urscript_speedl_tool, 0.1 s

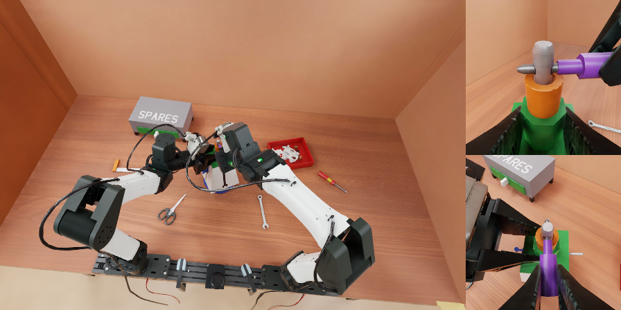R -10 661 449, -35 69 64, 88 0 48, 14. L -36 713 485, 90 18 40, 41 2 -91, 34. Camera 920, 2 83 55, 100 -2 0

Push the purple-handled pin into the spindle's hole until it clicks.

speedl(in_tool([0.043, -0.001, 0.042, 0.02, 0.00, -0.02]), a=5) # right
rq_move(255) # right
speedl(in_tool([-0.003, -0.006, -0.002, 0.01, 0.00, -0.04]), a=5) # left
rq_move(192) # left
